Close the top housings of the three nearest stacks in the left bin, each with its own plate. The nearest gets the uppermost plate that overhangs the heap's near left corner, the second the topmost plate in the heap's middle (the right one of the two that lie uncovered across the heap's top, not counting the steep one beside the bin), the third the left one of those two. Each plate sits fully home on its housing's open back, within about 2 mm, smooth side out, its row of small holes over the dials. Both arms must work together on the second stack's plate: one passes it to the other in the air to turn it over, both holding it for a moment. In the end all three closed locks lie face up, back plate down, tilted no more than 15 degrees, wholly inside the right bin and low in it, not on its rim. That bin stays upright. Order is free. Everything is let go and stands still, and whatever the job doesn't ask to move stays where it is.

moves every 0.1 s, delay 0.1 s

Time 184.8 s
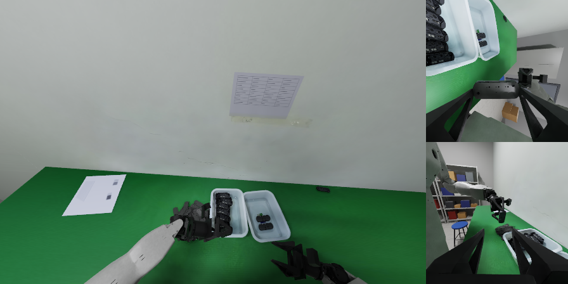C540 R557665287405488530530501595054e641623180 L517676307589545507545411489085e401637219 E500540

R468491514 L503481492497501487500e480482511
R465489517 L499482492497501488500
R465487517 L493478503498499488500
R469489514501499501500 L499479500498500488500e489488508
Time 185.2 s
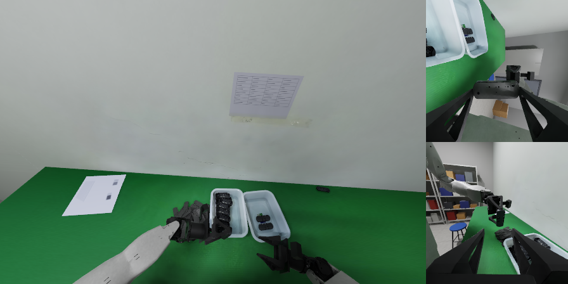C540 R545664292405488530530501595054e635629182 L517670304596529504529405493085e396632221 E500540

R476490512 L501484495497501489500e488487510
R483492511 L500489495498501493500
R486493509 L496484505500499493500
R487494507 L500484502500500492500e493491508
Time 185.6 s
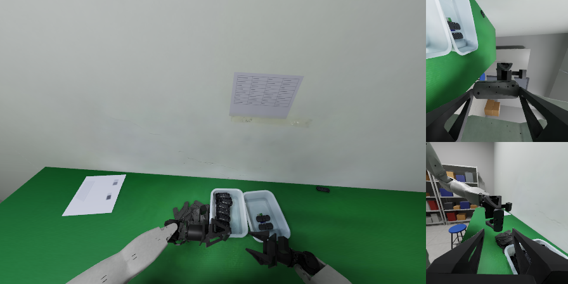C540 R536662295405488529529501596054e630634185 L517666302599516502516401497085e393629222 E500540

R489494506 L502487498498500493500e492489510
R491494506 L499490500499500495500
R493494506 L497486506501499495500
R494494506 L500489503500500496500
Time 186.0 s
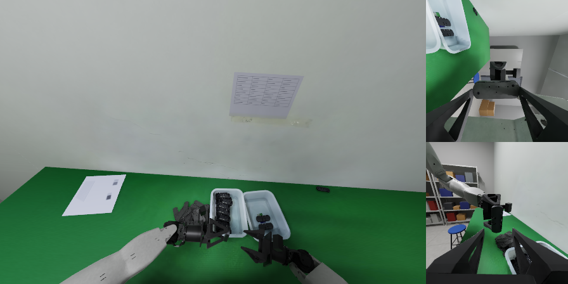C540 R532662296405488529529501596054e628636186 L516662300600507501507400499085e390627224 E500540

R494494505 L502490499499500495500e495492509
R493495505 L502490498499500494500e493490511
R494495505 L500490502500500496500
R496495504 L498489508
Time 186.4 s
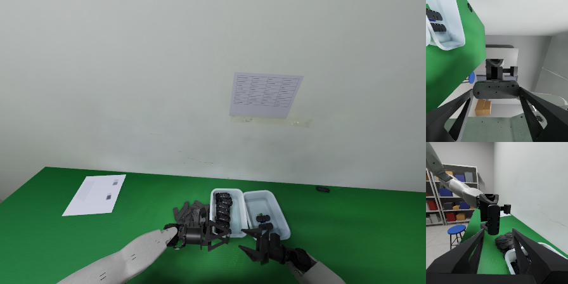C540 R530661297405488529529501596054e627637187 L517661298600502499502400502085e389625226 E500540

R499495504 L501491506
R500496503 L502494502
R500496503 L502494502
R500496503 L502494502
R500496502 L502494502
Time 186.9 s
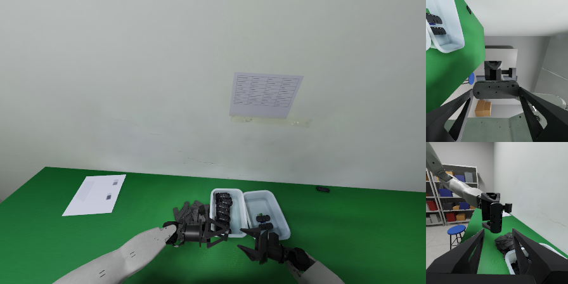C540 R529661297405487529529501596054e626637187 L516660299600501500501400501085e388625227 E500540

R500497501 L502495502
L501496501
L501497500
L501497500
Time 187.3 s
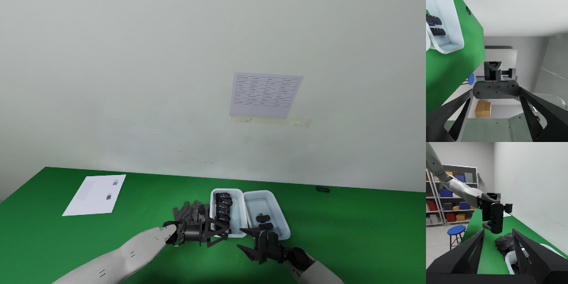C540 R528661297405487529529501596054e625638187 L516659300600501501501400501085e388625227 E500540

L501498500
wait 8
R498498500
R495498500
R490496502500500501500
R487495503500500502500
R485494504
R485495504
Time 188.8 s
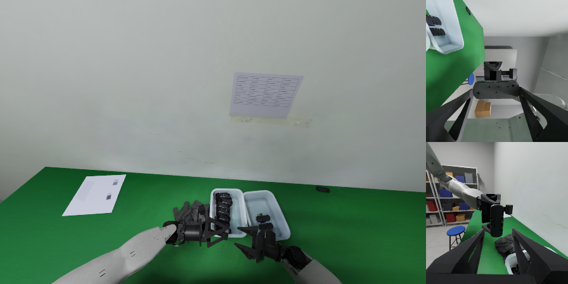C540 R525660298405486529529501596054e623639188 L516659300600501501501400501085e388625227 E500540

R489496504499500501500
R492496504
R493497503
R493497503
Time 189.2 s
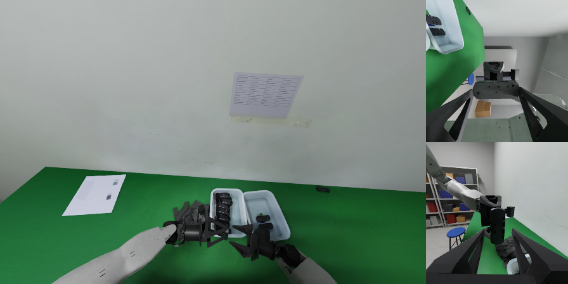C540 R521659299405486528528502596054e620641189 L516659300600501501501400501085e388625227 E500540

R495498502
R496497502 L500498500
R495498502
R495498502
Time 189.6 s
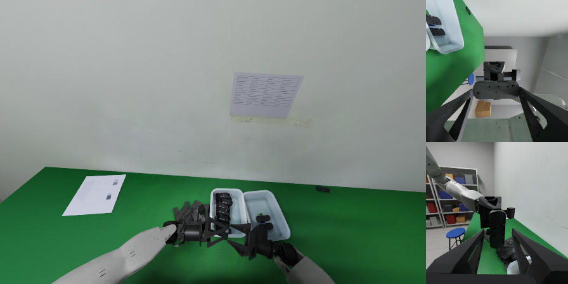C540 R519659300405486528528502596054e619642190 L516659300600501501501400501085e388625227 E500540

R496498501
R499498501
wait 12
R500499500500500500494
R500499500500500500494
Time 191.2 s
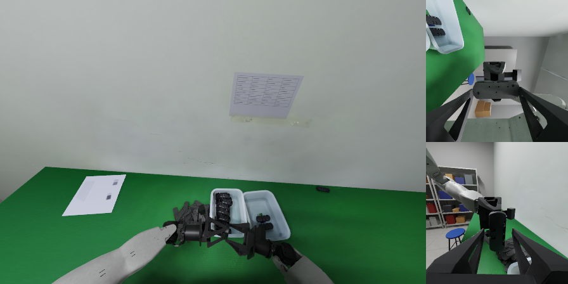C540 R518658300405485529529502596053e618642191 L516659300600501501501400501085e388625227 E500540

R500499500500500500488
R500498500500500500488
R500499500500500500488
R500499500500500500488
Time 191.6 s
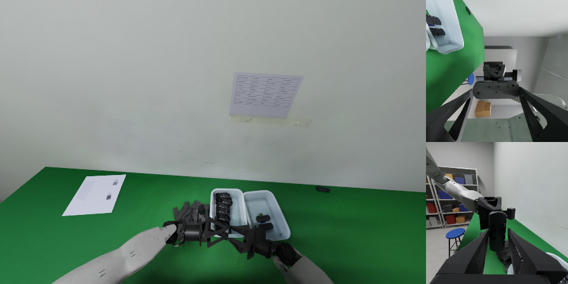C540 R518658300405485528529502596036e618642191 L516659300600501501501400501085e388625227 E500540

R500499500500500500488
R500498501500501500488
R500499501500501500494
R500499500500500500494
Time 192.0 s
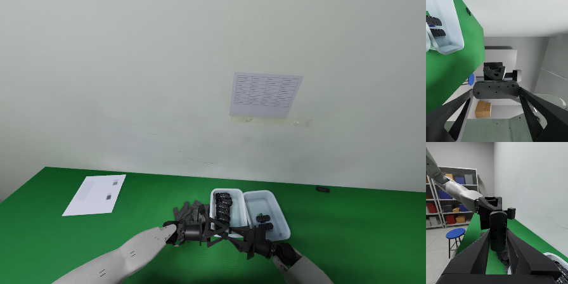C540 R517658300405485528528502596030e618642191 L516659300600501501501400501085e388625227 E500540

R500498500500500500494
R500498500500500500504
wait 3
L500499499500500500514
L500498499500500500506
L500498500500500500505
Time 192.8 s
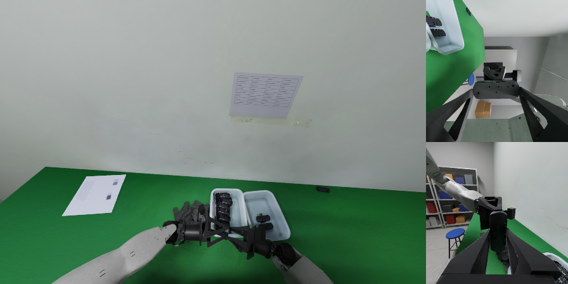C540 R517658300405485529529502596031e618642191 L516659300600501501501400501087e388625227 E500540

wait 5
L492499500
L485499500
R504500499 L474499499
R509501498 L467499501
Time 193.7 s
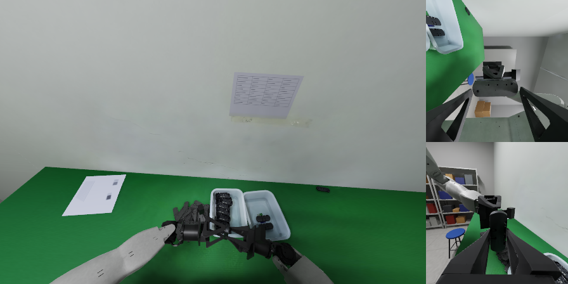C540 R517658300405485528529502596031e619642191 L514658300600499501499400500090e387623227 E500540

R517506501500499496500 L464502500e478473500
R523510504499498492500 L465503499e478472501
R528515515499498486500 L469504500
R528517521499497482500 L474498507
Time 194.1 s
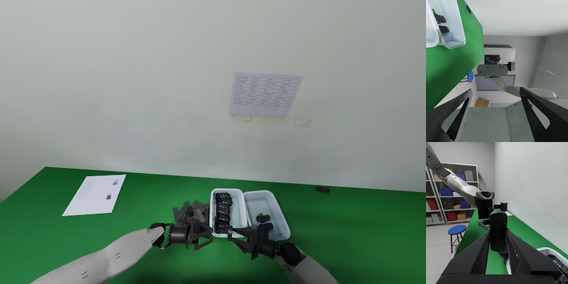C540 R524663301404495527527501596031e623640192 L500659299600499500499400502090e380615226 E500540

R518509517500497488500 L486498504
R518507518500497488500 L494500501
R521513520499496485500 Le496491506
R516511515500497488500 Le496491508
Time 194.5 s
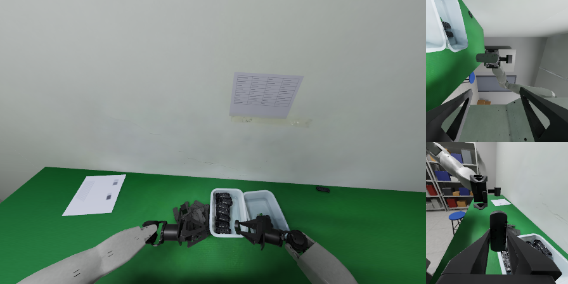C540 R531667308403511524524498597031e629638199 L497659300600500501500400501090e377612226 E500540

R520509520501497487500 L498498503
R522513522499497484500 L497495507
R518510519499498487500
R519507520500497488500 L501501496
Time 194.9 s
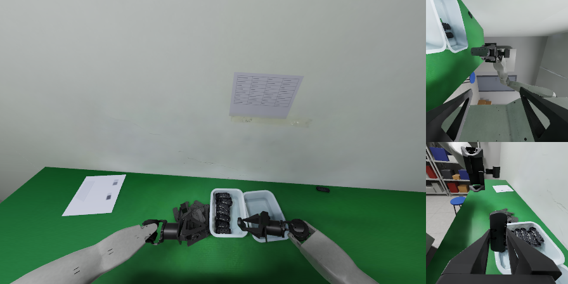C540 R537674314407531519518495598031e634635207 L496658300600500501500400500090e377611227 E500540

R521512521499496485500 L500500498e497492507
R518510518500497487500 L500498501e497491508
R520507522501498488500 L499496504
R522512522499497485500 L499496504
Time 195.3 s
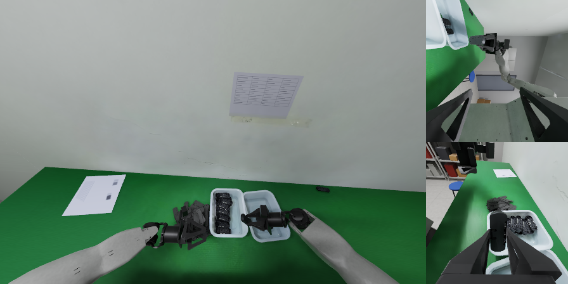C540 R544679321413546515513493599031e637633216 L497659299600500500500400501090e376609229 E500540

R519510519499498487500e509489524 L501500498
R519505522500498488500e508488526 L501502496
R523510523500497485500
R519509520500497487500 L499498501e497493506
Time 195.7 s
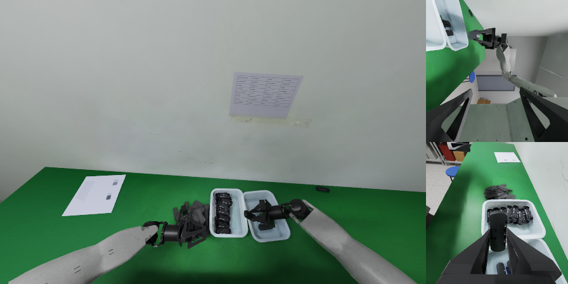C540 R551684327422562511508493599031e639630224 L497659299600500500500400501090e376609229 E500540

R519506523500498488500 L499497501e497492507
R522511522499497485500 L499497502
R519508520500498487500 L500497502
R518505522500498488500 L501499498
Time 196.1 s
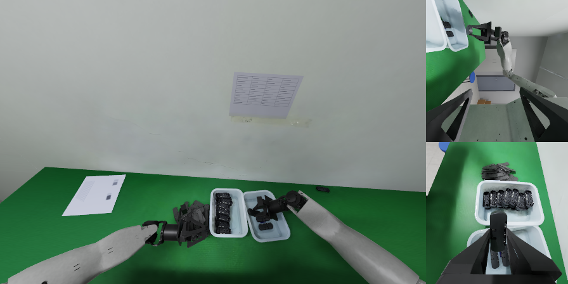C540 R558691334436576507503493600031e639628234 L496659300600500501500400500090e375608231 E500540

R521510522499496485500 L502500497
R519508520500498488500 L501499498
R517504524500498489500 L500498501
R519510523499497485500
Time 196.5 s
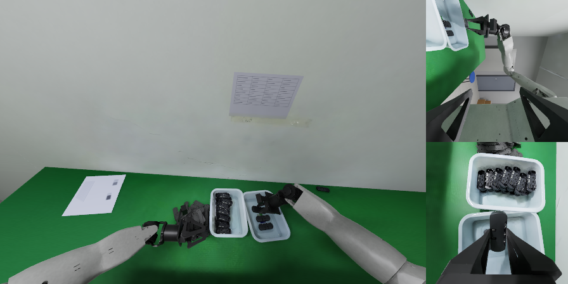C540 R567696340450587504498494600031e638626242 L497659300600500500500400501090e375608231 E500540

R516508520499498487500 Le498493506
R513504523500498489500 Le498493506
R518508523499497486500 L499498501
R518508521500498488500 L499497503
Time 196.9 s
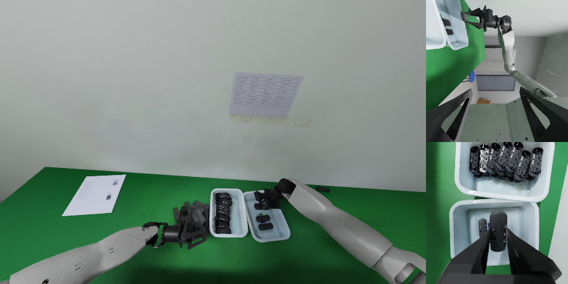C540 R574701347467595500493497600031e635625250 L497659299600500500500400501090e375607232 E500540

R510505518500498492500 L500500498
R510508514500498492500 L500501496
R513511514500498491500
R505504509500499496500 L500498501
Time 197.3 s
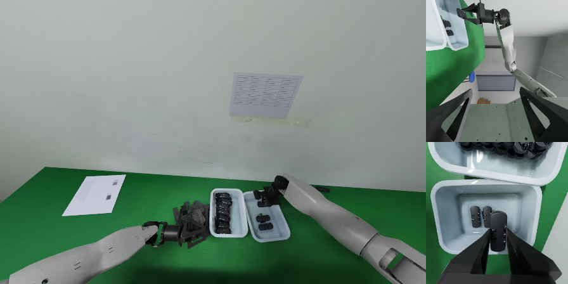C540 R580706353481598499490499600031e632624257 L497660299600500500500400501090e375606232 E500540

R502504506500500498500 L500497501
R502507503499500498500
R502508503 Le499494505
R499506503 Le498494505
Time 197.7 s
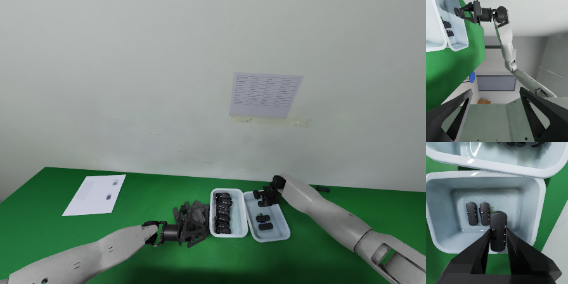C540 R581709355485599498490500600031e629625259 L497659300600500501500400501090e375606233 E500540

R499505503500499499500 L500498502
R500505502e499496504 L500497503
R500505502e499497504
R500502503 L501501496
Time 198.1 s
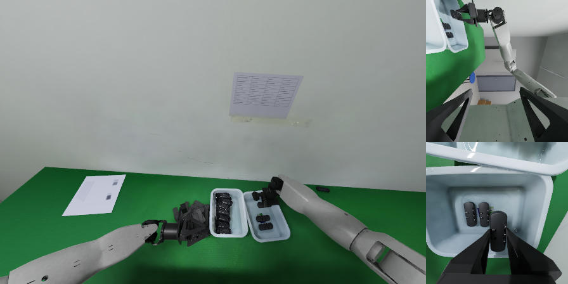C540 R581712355487599498489501599031e628625260 L496659300600500501500400500090e374605234 E500540

R501501502
R500498502 L500498501
R499497502 L500498502
R499497502 L500498501
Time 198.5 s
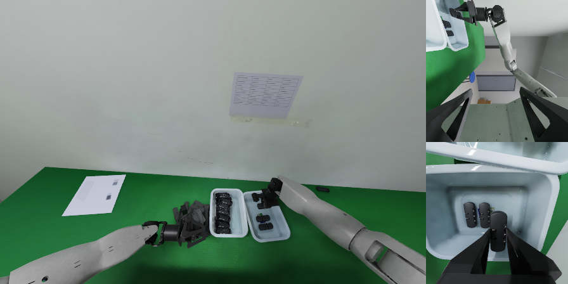C540 R581714354488599497489501599031e628625261 L497659300600500500500400501090e374605234 E500540

R500497501
R500497501
R500498501
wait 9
R500503500
R501508500
R501518499500502500500
